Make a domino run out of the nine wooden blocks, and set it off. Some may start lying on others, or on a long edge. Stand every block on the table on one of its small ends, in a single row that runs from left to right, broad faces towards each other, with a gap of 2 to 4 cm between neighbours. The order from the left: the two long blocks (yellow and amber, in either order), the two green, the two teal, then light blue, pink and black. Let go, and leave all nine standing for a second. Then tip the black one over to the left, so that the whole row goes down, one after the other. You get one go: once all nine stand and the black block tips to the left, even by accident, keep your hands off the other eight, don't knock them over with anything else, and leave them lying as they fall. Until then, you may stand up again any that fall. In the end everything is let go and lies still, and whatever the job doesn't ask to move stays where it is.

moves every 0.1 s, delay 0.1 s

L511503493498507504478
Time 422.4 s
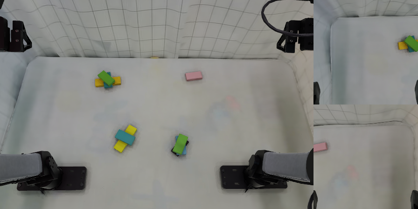C565 R587604337501588547600500496098 L408607338500589546600501497098

L521506485495514507478
L528508480494519510489
L529506479496521511500
L527507480497522512500
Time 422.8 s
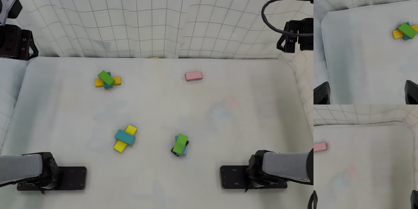C565 R587604337501588547600500496098 L416610335503592539599504483077

L525509481497522512500
L524511482497522512500
L524511483497522512500
L524512483497522512500
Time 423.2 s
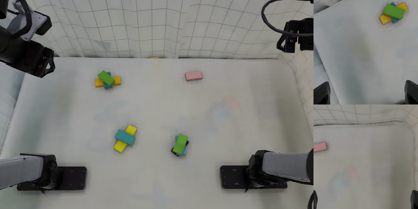C565 R587604337501588547600500496098 L426614329502594534591512460077

L523512483497521512500
L522513484496521511500
L522514485496521511500
L523515485497521511500
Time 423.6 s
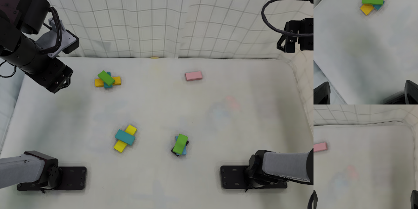C565 R587604337501588547600500496098 L436620323500596528577518438077

L523516485496521511500
L522517487496521511500
L522518488496521511500
L522520487496522511500
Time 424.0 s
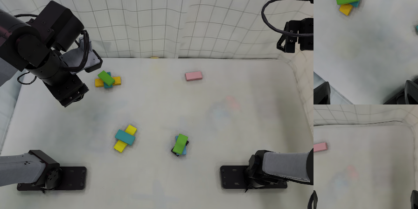C565 R587604337501588547600500496098 L445626317496597523558521421077

L523520488496522511500
L523520489496522510500
L524521490496522510500
L524521489496522510500
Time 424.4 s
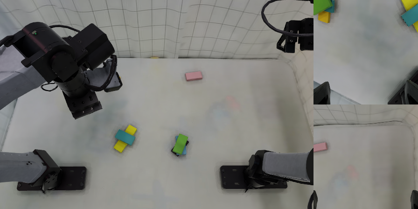C565 R587604337501588547600500496098 L452633312491598518536520409077

L524522489496523510500
L523523489496523510500
L523523489496523510500
L523523489495524510500
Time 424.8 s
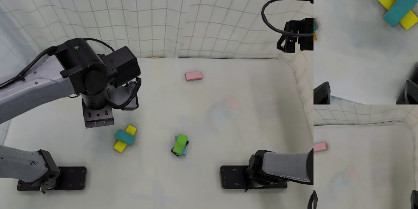C565 R587604337501588547600500496098 L461640307484598514512516402077

L523524489495524510500
L523525489495524510500
L523526488495524510500
L522528488495524510500
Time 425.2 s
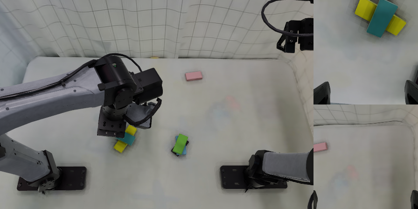C565 R587604337501588547600500496098 L468649303477597513487510401077

L522529488495525510500
L519533490496522509500
L515537493496520508500
L509532495497516507500
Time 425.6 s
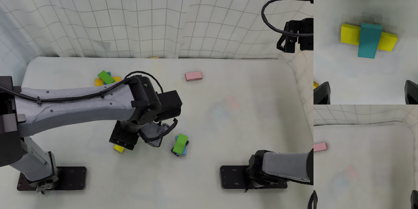C565 R587604337501588547600500496098 L476659299472595513465502406077

L502528498498511505500
L499524500499507503500
L497522501500505502500
L497520501500504502500
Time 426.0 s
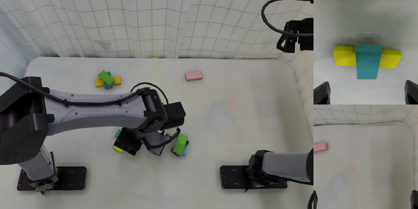C565 R587604337501588547600500496098 L477669298470594513457499410077

L497516501500503502500
L498510501500503502500
L498509501
L499509502
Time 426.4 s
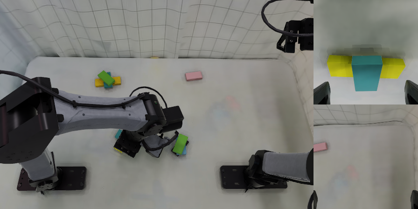C565 R587604337501588547600500496098 L477673298469594513456498410077

L498511502
L497511502
L497511502
L498508502
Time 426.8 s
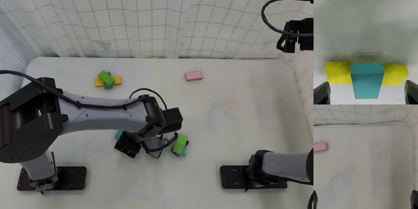C565 R587604337501588547600500496098 L476676298469594513456498410077

L498506502
L499503502
L499503502
L499502502
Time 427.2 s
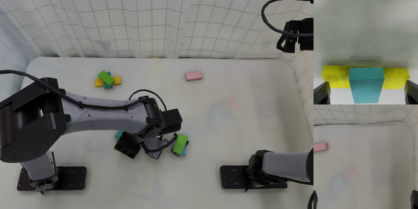C565 R587604337501588547600500496098 L476677298469594514455498411077

L499502502
L499503502
L499503502
L499502502
L499502502
L499502502
L500502501
L500502501
L499502501
L499502502
L499502502
L500502501
hold
L500502501
L500502501
L500502501
L500502501
L500502502
L499501501
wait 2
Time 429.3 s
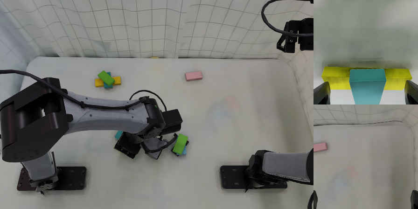C565 R587604337501588547600500496098 L476678298468594514454498411077

hold
L501501500500501499481
L503503499500501499481
L502502499500501499460
L501501500500500500460
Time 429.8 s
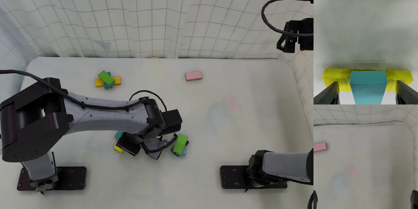C565 R587604337501588547600500496098 L476678298469594514454499411050

L500500500500500500460
L500500501500500500471
L500500501500500500471
L500500501500500500471
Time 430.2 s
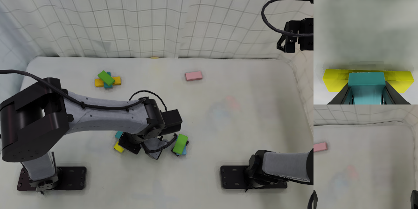C565 R587604337501588547600500496098 L476678298469594515454499411030

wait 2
L504483501498499493490
L508466503496497486490
L514456510496496477490
L519452515495495472490
L520460519495496471490
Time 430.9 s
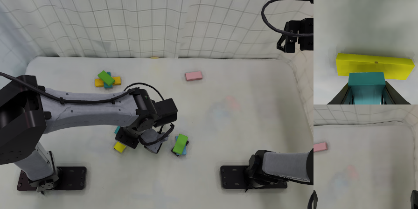C565 R587604337501588547600500496098 L477671301480597512457502410030

L522466521494497471490
L521472522493498472490
L519476521493499473490
L519479521493499473490
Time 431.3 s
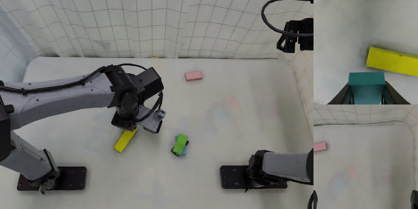C565 R587604337501588547600500496098 L480665310504600507466508406030

L518480519493499473490
L518482518493499473490
L518484517493500473490
L517486516492500473490
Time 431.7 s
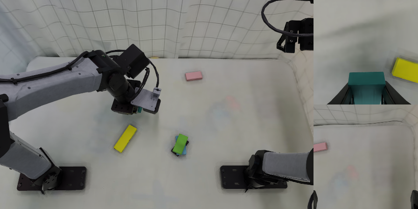C565 R587604337501588547600500496098 L484662321528596503474511404030

L517487515492500472490
L517490515491499473490
L516494513490500473490
L516496512490500473490
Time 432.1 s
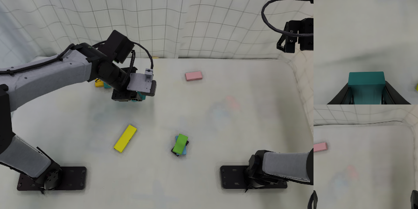C565 R587604337501588547600500496098 L488659330551586503482514403030

L516495511489500473490
L516494510489500473490
L516494511488499472490
L515495510487498472490
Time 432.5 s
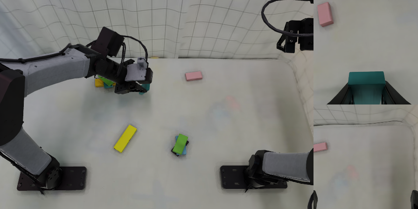C565 R587604337501588547600500496098 L492660339571570502488515402030

L513496509486499472490
L512498507485499474490
L511500507485500475490
L508506500485501481490
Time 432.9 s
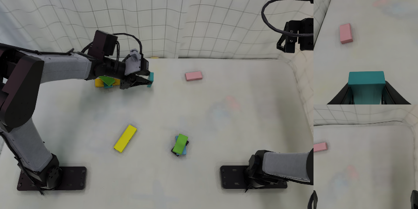C565 R587604337501588547600500496098 L496661348587548504497515401030

L504511494485502487490
L503512492488502491490
L503508494491502493490
L501507494492502495490
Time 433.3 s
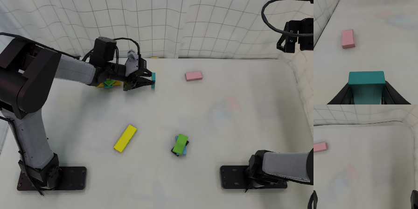C565 R587604337501588547600500496098 L497666349593537502499507400030

L500505494494502496490
L500505495496502497490
L500505495496503497490
L501505495496503497490
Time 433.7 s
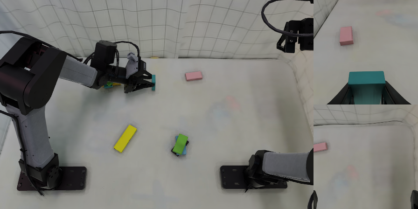C565 R587604337501588547600500496098 L497669349593536501500504400030

L501503496497503497490
L501499496498502497490
L501496496498502497490
L500496496497502497490
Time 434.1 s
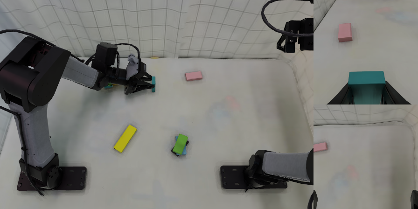C565 R587604337501588547600500496098 L497671349593536501500504400030

L500496496497502497490
L500496496497503497490
L500496495497503497490
L501496496497503498490
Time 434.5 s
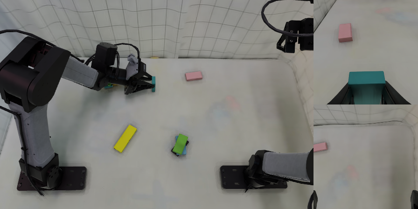C565 R587604337501588547600500496098 L497671349593536501500503400030

L501497496498502498490
L501496496498502497490
L501495497499502497490
L501497496498502498490
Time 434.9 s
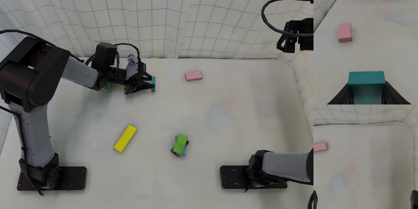C565 R587604337501588547600500496098 L497671349593536501500503400030

L501497496498502498490
L501497496498503498490
L501497496497503498490
L501496496498502498490
L501495497499502497490
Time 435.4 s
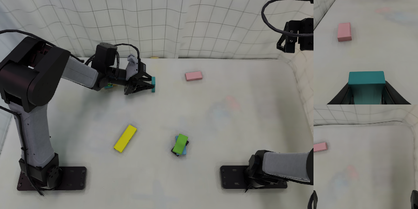C565 R587604337501588547600500496098 L497671349593536501500502400030

L501495497499502497490
L501496496498503498490
L501497496497503498490
L501496496498502498490
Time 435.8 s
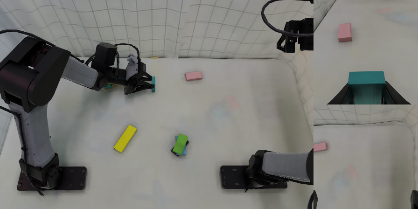C565 R587604337501588547600500496098 L497671349593536501500503400030

L501495497499502497490
L501495497499502497490
L501496497498503498490
L501496496498502498490
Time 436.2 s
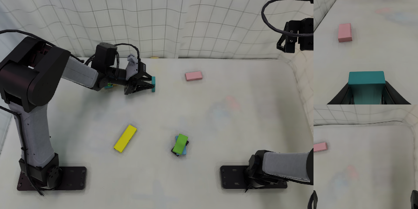C565 R587604337501588547600500496098 L497671349593536501500503400030

L501496497498502498490
L501495497499502497490
L501495497499502497490
L501495497498502497490
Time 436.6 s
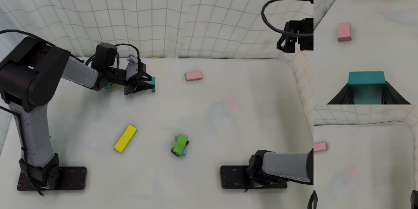C565 R587604337501588547600500496098 L497671349593536501500503400030

L501496496497503498490
L501496496498503498490
L501496497498502498490
L502495498499502497490
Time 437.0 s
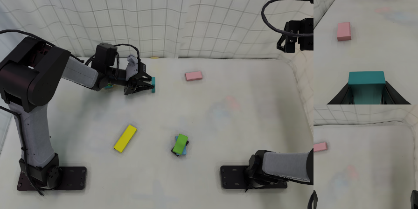C565 R587604337501588547600500496098 L497671348593536501500502400030

L502495497499503497490
L501495497499503497490
L501496497498502498490
L501496497498502498490
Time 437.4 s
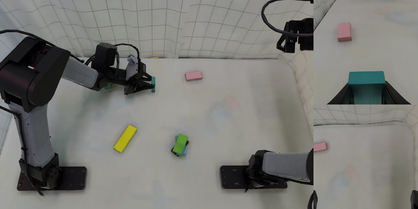C565 R587604337501588547600500496098 L497671349593536501500503400030

L502495496499503497490
L503494494499504496490
L503494495499504496529
L502495495498504497529
L501496495498503497523
L501496496498503497500
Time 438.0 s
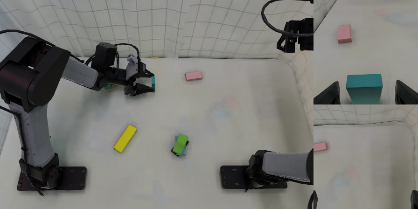C565 R587604337501588547600500496098 L497671349594535500499503400058

L492480497500503498500
L483464498502504498500
L480456503507505501500
L484448508515506502500
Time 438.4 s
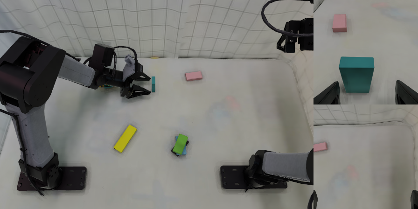C565 R587604337501588547600500496098 L493671346592540497500494400058

L490454510519509505500
L490463510520510508500
L489468512521511512519
L488471513522511514519
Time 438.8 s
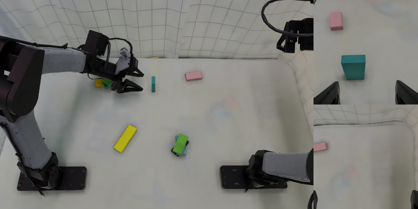C565 R587604337501588547600500496098 L487665345586550492493495400063

L489471514523512516509
L488472513523512517500
L488474513522512517500
L486475513521512518500
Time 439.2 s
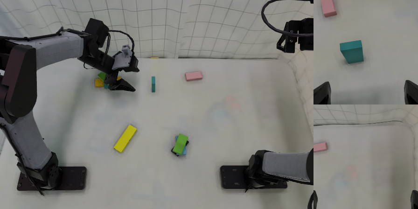C565 R587604337501588547600500496098 L482662346573568489482503402076

L487477512519512518500
L488478511518512518500
L489480510517511519500
L488481509516511519500
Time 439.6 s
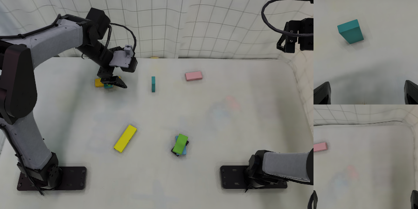C565 R587604337501588547600500496098 L476660348555583491470509405076

L488482508516511520500
L487482509516511520500
L487482509515511520500
L486482510515510521500
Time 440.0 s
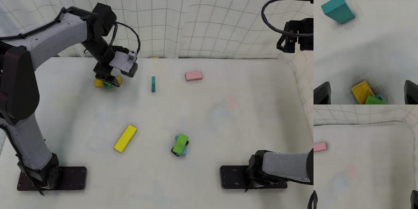C565 R587604337501588547600500496098 L471660348533594494457510410076

L486483510515510521500
L486485509515510521500
L485485509515510521500
L485485509514510521500
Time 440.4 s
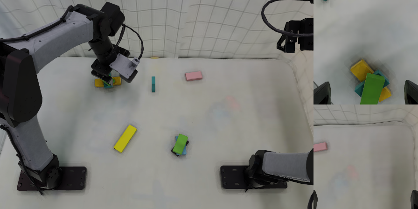C565 R587604337501588547600500496098 L466660349510599502445508417076

L484486508514510522500
L484488508514510522500
L483498508513509522500
L481509506512509522500
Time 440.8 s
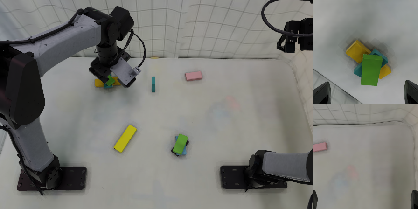C565 R587604337501588547600500496098 L461660351489598513436503424076

L484517505508506515500
L489519503505504509500
L494518503502502504500
L496517501
